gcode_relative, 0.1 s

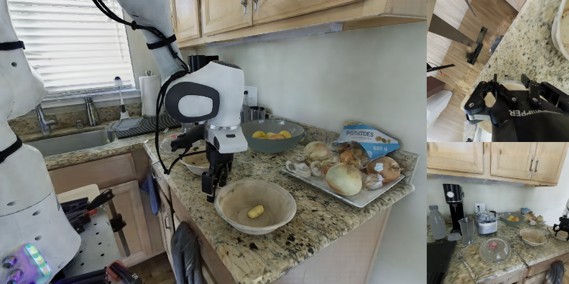R 404 -52 52, -4 11 -99, 88 48 2, 70. Camera 118 -486 410, 51 78 -37, 83 -56 -5

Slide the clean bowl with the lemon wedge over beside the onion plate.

G91 G1 X-2.0 Y7.3 Z18.7 A0.1 B0.0 C0.4 S70.0
